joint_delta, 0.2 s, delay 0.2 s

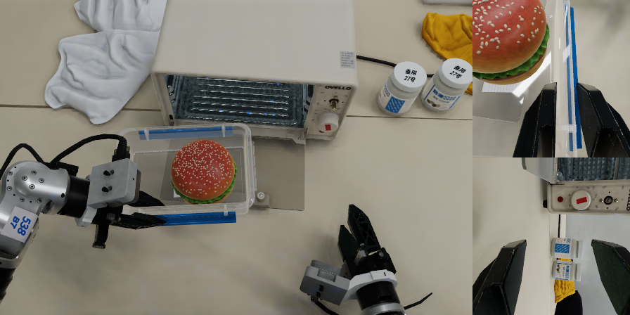R joints -4 -65 38 -38 -29 38 -13, 287 -173 63, 95 17 -24, 25 -3 97, 52. L joints -48 64 -22 -3 -33 30 -73, 278 98 104, 3 -80 -59, -100 -5 2, 15. Camera 92 -13 654, 45 1 -89, 3 -100 0

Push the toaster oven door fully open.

R503495491503505501497499 L395406421564548508485485
